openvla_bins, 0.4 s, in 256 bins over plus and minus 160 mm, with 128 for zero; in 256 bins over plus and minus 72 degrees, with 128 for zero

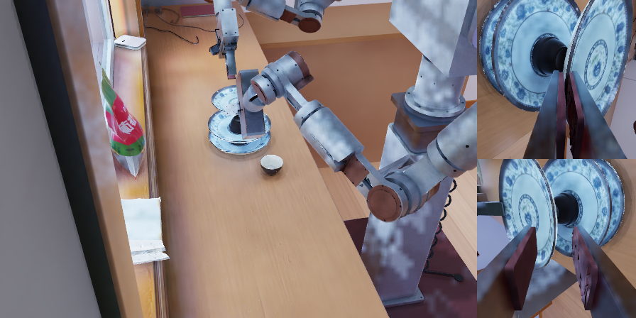R -19 -245 1448, 13 98 -18, -12 20 97, 24. L 13 -119 1320, -12 7 99, -11 -99 5, 2. Camera 867, 0 -79 -62

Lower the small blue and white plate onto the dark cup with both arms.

128 128 126 128 128 128 73 128 124 133 128 128 128 0
